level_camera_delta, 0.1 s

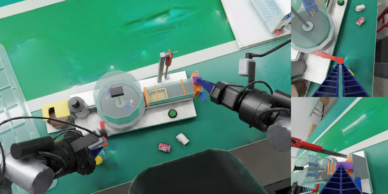R 152 949 267, -63 50 59, 70 70 15, 0. L -131 1029 94, 52 81 27, 46 0 -89, 9. Camera 1119, 0 97 23, 100 0 0

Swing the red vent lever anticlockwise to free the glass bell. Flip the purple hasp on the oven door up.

R484501495500499501500 L518498506504489494499
